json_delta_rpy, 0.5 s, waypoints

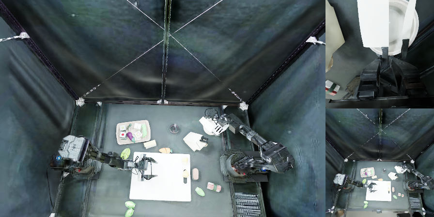R 206 -362 86, 1 0 -100, 70 -71 1, 14. L -38 30 72, -4 -91 -41, 100 -4 -1, 64. Camera -191 22 1252, 42 -2 -91, 2 -100 3

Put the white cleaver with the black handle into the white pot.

{"right": {"position": {"x": -1.9, "y": 0.9, "z": -6.8}, "rotation": {"roll": -0.5, "pitch": 1.3, "yaw": 0.0}, "grip": 0.12}, "left": {"position": {"x": 0.0, "y": -0.1, "z": 0.1}, "rotation": {"roll": -0.1, "pitch": 0.0, "yaw": 0.0}}}
